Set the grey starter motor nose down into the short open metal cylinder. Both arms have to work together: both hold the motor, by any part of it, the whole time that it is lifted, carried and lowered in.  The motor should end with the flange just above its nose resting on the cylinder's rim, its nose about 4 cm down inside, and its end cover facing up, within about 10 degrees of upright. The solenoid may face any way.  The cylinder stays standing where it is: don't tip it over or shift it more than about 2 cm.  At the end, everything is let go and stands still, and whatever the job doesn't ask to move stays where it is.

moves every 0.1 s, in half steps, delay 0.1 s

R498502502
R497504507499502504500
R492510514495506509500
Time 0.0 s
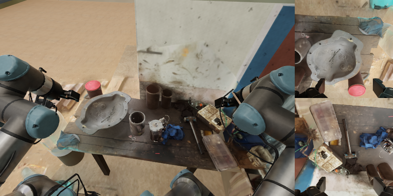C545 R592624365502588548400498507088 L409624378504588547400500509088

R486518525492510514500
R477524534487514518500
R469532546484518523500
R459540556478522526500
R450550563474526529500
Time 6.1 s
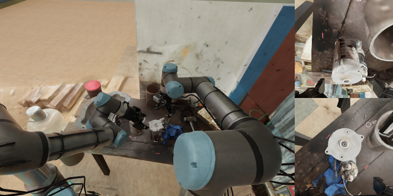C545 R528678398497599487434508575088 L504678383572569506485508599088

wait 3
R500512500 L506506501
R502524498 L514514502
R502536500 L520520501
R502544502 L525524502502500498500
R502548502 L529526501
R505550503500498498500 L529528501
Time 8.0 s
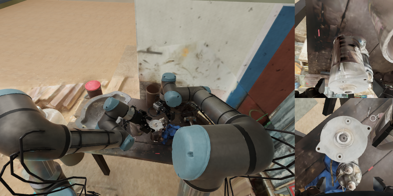C545 R529694398498599487434509575088 L513687383573568506485507599088

R499532496 L518516501
R499530496 L516516501
R500528498 L514514502
R500526498 L514512502
R500522498 L513512502
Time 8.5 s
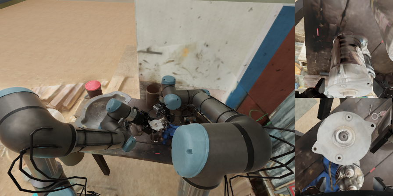C545 R529698398498599487434509575088 L516690384573568506485507599088

R500522498 L513510502
R500520498 L511510502
R500518498 L511508502
R500516498 L508508501
R498514498 L506506501
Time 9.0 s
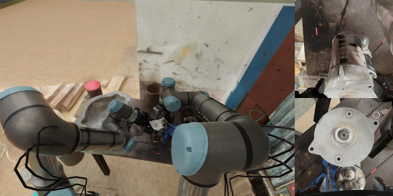C545 R529700397498599487434509575088 L518691384573568506485507599088

R498514498 L506506501
R498512498 L506506501
R498512498 L506506501
R498512500 L506506501
R498512500 L504504501
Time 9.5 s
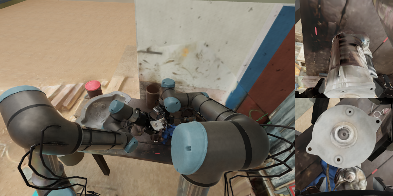C545 R529702397498599487434509575088 L518692384573568506485507599088

R498510500 L504504501
R498510498 L504504501
R498510498 L504504501
R498510498 L506504501
R498512498 L506504501
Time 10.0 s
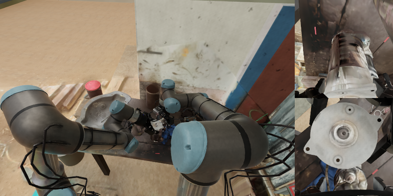C545 R529703397498599487434509575088 L519693384573568506485507599088

R498512498 L506506501
R498510498 L504504499
R498508498 L502504500
R498506500
R498504500
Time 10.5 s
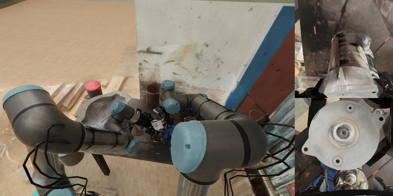C545 R529704397498599487434509575088 L520694384573568506485507599088

hold
hold
hold
R500500500500500500460 L500500500500500500460
R502500500500500500460 L500500500498500500460
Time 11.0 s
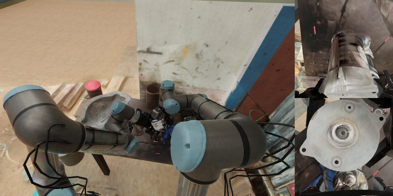C545 R529705397498599487434509575088 L520694384573568506485507599088

R502500500500500500460 L500500500500500500460
hold
R502500500500500500460 L500500500500500498460
R502500500500500500460 L500500500500500498460
R502500500500500500460 L500500500500500500460
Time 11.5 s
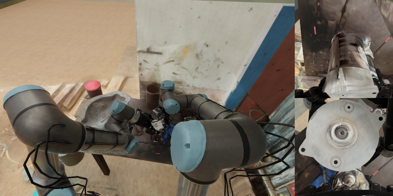C545 R529705397498599487434509575056 L520694384573568506485508599080

R502500500500500500460
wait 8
R502494498 L500494500
R502488498 L500488500
R502476498 L500476500
R500464500 L500464502
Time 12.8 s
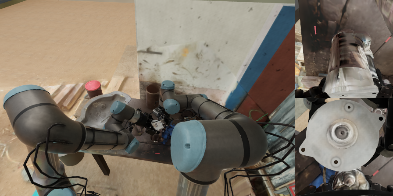C545 R529705397498599487434509575056 L520694384573568505485508599080

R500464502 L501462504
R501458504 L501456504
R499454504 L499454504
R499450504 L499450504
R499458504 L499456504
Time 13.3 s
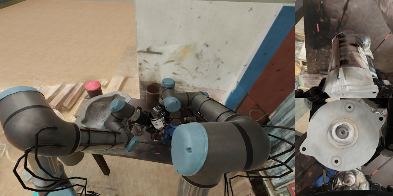C545 R529700396498599486434509575056 L520689383573569505486508599080

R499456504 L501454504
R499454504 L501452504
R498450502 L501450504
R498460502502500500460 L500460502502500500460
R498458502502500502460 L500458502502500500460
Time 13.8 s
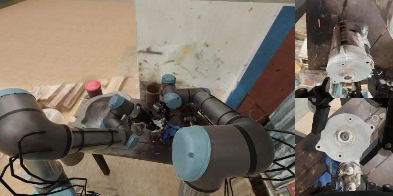C545 R529694397498599486434509575039 L520683384573568505485508599070

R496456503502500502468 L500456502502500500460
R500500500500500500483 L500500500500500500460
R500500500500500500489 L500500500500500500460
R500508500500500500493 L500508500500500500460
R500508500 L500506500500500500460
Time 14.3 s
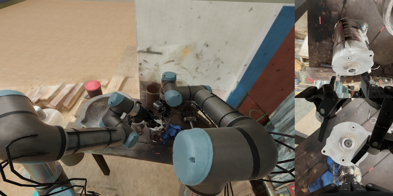C545 R529690397498599487434509575000 L520679384573568506485508599046

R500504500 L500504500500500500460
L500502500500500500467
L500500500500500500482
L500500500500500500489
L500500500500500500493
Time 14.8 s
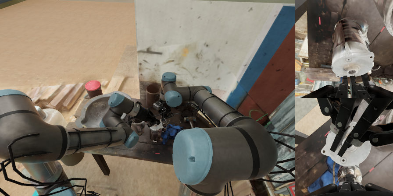C545 R529691396498599487434509575000 L520680384573568506485508599002

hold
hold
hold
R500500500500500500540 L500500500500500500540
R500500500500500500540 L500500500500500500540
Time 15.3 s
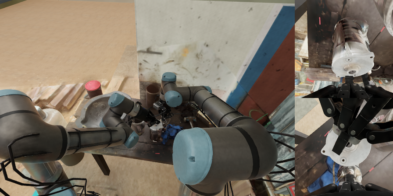C545 R529691397498599487434508575000 L520680384573568506485508599001

R500500500500500500540 L500500500500500500540
R500500500500500500540 L500500500500500500540
R500500500500500500540 L500500500500500500540
R500500500500500500540 L500500500500500500540
R500500500500500500540 L500500500500500500540
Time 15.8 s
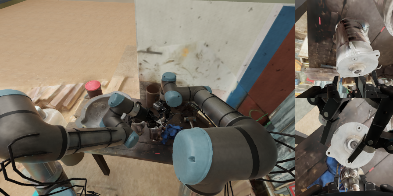C545 R529691397498599487434508575040 L520680384573568506485508599041

R500500500500500500540 L500500500500500500540
R500500500500500500533 L500500500500500500538
R500500498500500500518 L500500500500500500524
R500500498500500500508 L500500500500500500510
R500500498500500500507 L500500500500500500507
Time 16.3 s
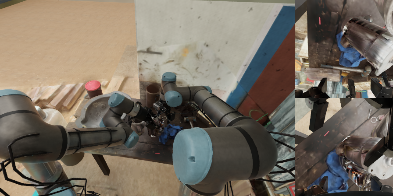C545 R529691397498599487434508575087 L520680384573568506485508599086

hold
hold
hold
hold
hold
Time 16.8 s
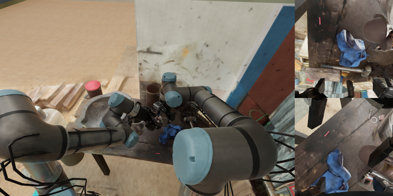C545 R529691396498599487434509575088 L520680384573568506485508599088

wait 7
R503504504496504503500
R508514509486514511500
R515526518471530523500
R528538532456550538500
R541540548442572553500
R554536568430590565500
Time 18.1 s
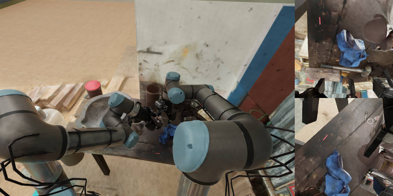C545 R531694399485596475444512582088 L520680384573568506485508599088

R572526589423606574500
R590512612422614578500
R607502628424616576500
R620494634431612571500
R621492625441598561500
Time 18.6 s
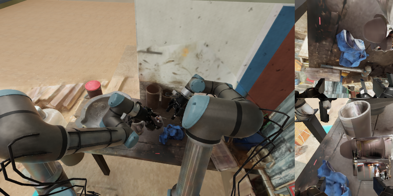C545 R542697413434567465486534593088 L520680384573568506485508599088

R602492600455576546500
R575496568471550529500
R546498541483530517500
R526500522491516510500
R514500510497508505500
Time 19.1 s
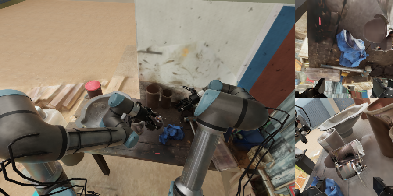C545 R554696425414547479506550586088 L520680384573568506485508599088

R507500505
R505500503
hold
hold
hold
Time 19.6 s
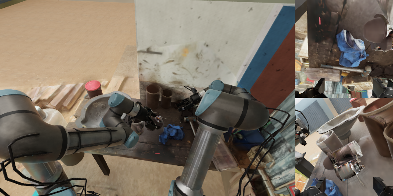C545 R555696426413546480507550586088 L520680384573568506485508599088

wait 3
L501502504498498500500
L502506514492494503500
L505512532483484509500
L509518553474474515500
L509524576463464521500
L508530596454454526500
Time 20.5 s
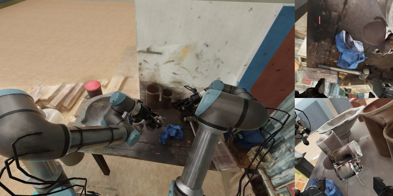C545 R555696426414546480507550586088 L521682388570572505478514596088

L505536611446444529500
L501540622441434534500
L492542629438426539500
L484542631434420542500
L471540629435414546500
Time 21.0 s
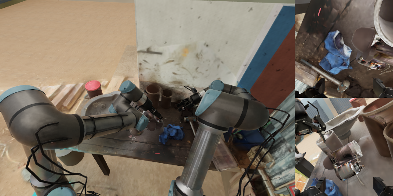C545 R555696426414546480507550586088 L521687404557582503449532580088

L462538624435412548500
L451534616439410549500
L443528607442412551500
L437524596448414550500
L433518582452418549500
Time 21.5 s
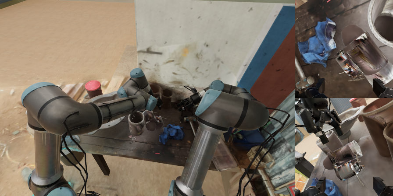C545 R555696426414546480507550586088 L516692422535594494413535535088

L431512571457424546500
L435508558465432543500
L441504547470442538500
L451502535477454530500
L464500524484468523500
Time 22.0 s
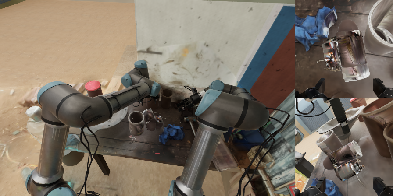C545 R555696426414546480507550586088 L505694433516597482401514491088

L476500514490480514500
L485500509493488509500
L493500505497494505500
L496500503
hold
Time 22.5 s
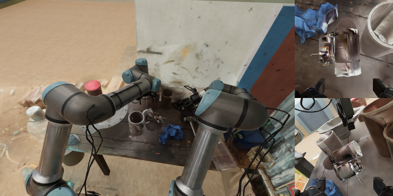C545 R555696426414546480507550586088 L502694435511597479402507482088

hold
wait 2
L500512498
L501524496500498498500
L501524494
L501532492499498496500
